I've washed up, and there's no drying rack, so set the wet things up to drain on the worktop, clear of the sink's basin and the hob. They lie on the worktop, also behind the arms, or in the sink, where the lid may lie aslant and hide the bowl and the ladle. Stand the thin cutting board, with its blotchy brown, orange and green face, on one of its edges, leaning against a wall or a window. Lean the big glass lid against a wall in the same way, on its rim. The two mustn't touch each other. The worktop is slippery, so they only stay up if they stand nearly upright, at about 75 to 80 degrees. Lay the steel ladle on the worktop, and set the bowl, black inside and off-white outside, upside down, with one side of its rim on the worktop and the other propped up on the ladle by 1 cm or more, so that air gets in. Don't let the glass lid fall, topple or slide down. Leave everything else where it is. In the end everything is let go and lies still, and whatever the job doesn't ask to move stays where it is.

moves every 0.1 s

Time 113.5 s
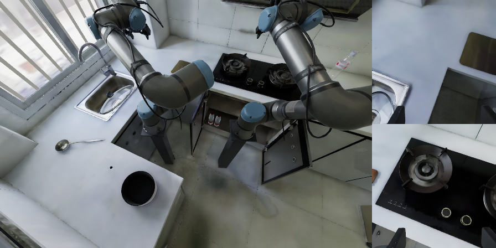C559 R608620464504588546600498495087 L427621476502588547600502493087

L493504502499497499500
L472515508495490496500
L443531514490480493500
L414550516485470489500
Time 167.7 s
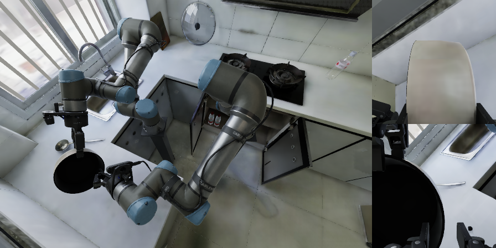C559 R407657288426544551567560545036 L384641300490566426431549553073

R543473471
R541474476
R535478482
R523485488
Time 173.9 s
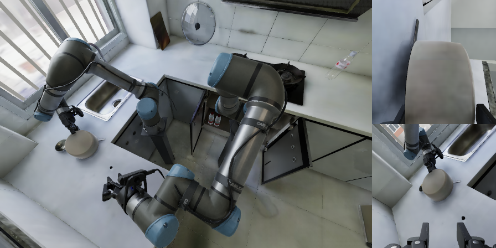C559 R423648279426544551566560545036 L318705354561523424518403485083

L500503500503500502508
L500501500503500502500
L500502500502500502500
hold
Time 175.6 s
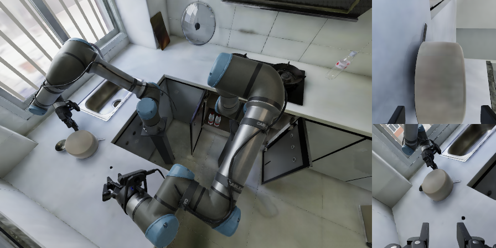C559 R423648279426544551566560545036 L310703364560527425521404482087

L500502501
hold
L494478505505500503500
L486432514512501510500
L485411518515502513500
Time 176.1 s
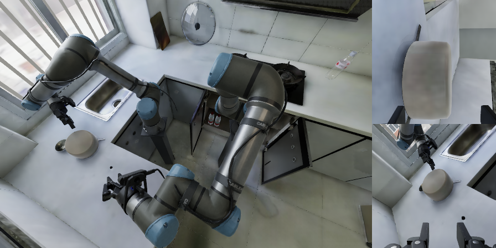C559 R423648279426544551566560545036 L307690367558537427527407474087

L492439513509501509500
L498481504503500502500
hold
hold
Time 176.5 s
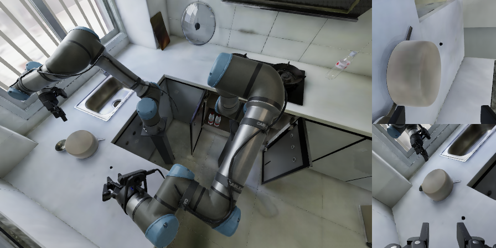C559 R423648279426544551566560545036 L306680369555544429531410469087

hold
hold
hold
hold
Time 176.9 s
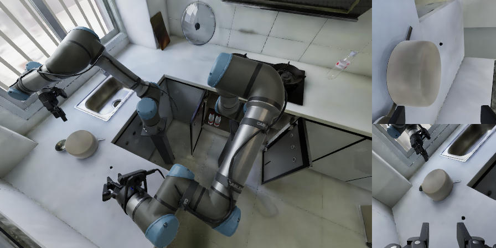C559 R423648279426544551566560545036 L306680369555544429531410469087

hold
hold
hold
hold
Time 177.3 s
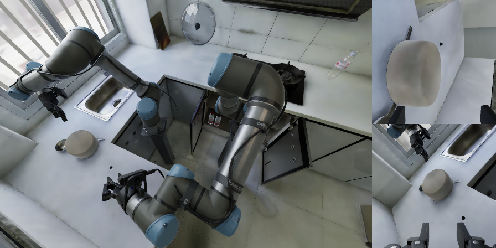C559 R423648279426544551566560545036 L306680369555544429531410469087

hold
hold
hold
hold
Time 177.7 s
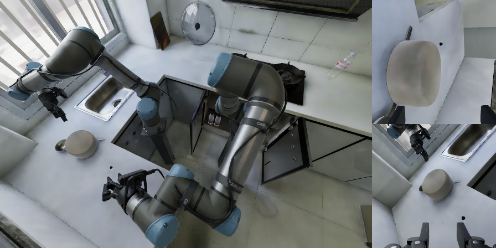C559 R423648279426544551566560545036 L306680369555544429531410469087

done
